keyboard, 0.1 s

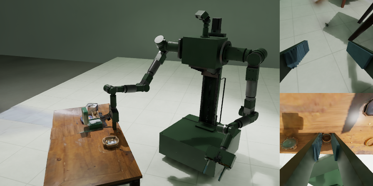R -186 852 1601, 0 100 0, -28 0 96, 21. L 398 892 1123, -49 67 -56, -76 -3 65, 86. Base. Head -44 46. Camera 866, 0 34 94, 100 0 0

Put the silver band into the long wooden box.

R> a4 r16 w7 x21 B 0 0 0.1
